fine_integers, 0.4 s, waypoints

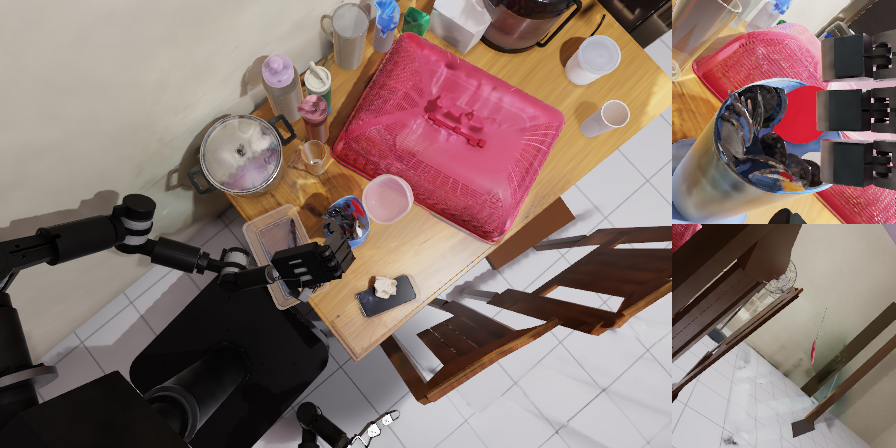R 342 -470 185, 93 -1 -35, 2 100 1, 114, tips -112 -40 144, -162 -174 130, -136 -195 131, -110 -215 123. L 555 -15 196, 60 20 -77, 77 11 63, 29, tips -113 67 130, -99 101 128, -76 120 128, -53 139 121. Camera 507 -60 1286, 8 8 -99, 69 -72 0
34153,-47016,18525,261,19335,30,11400,-11179,-4034,14421,-16159,-17373,13047,-13583,-19510,13073,-10957,-21455,12285,55479,-1511,19566,17083,20431,8107,2908,-11251,6697,12972,-9917,10094,12755,-7563,11967,12793,-5317,13863,12068

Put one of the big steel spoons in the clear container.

34166,-46986,18522,260,19336,31,11400,-11179,-4030,14422,-16153,-17366,13051,-13567,-19490,13083,-10910,-21397,12314,55674,-1372,19289,16962,20400,8214,2867,-11252,6679,12985,-9880,10047,12739,-7514,11901,12771,-5272,13797,12047
